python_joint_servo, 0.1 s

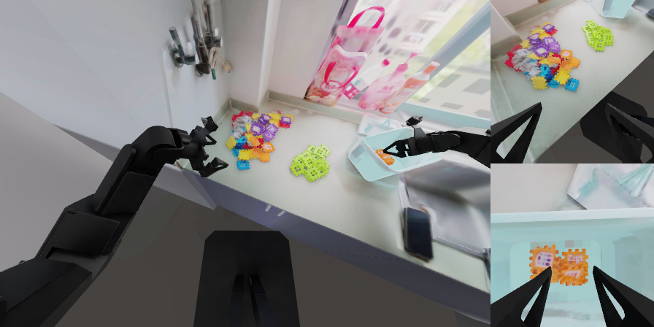R joints -50 63 68 -38 -70 39 34, 570 -606 64, 42 10 -90, 26 -97 1, 64. L joints 13 -30 -19 115 50 -29 -72, 470 108 163, 34 -63 -70, -89 -47 -1, 99. Torso joints 17. Base. Camera 218 23 531, 51 0 -86, 1 -100 1
right.servo_j([-0.866, 1.092, 1.184, -0.664, -1.224, 0.676, 0.602])
right.gripper.move(0.064)
left.servo_j([0.235, -0.528, -0.334, 2.001, 0.866, -0.502, -1.250])
left.gripper.move(0.099)
torso.move(0.017)
base.move(0.000, 0.000, 0.000)

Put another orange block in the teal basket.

right.servo_j([-0.866, 1.089, 1.184, -0.660, -1.223, 0.677, 0.602])
right.gripper.move(0.065)
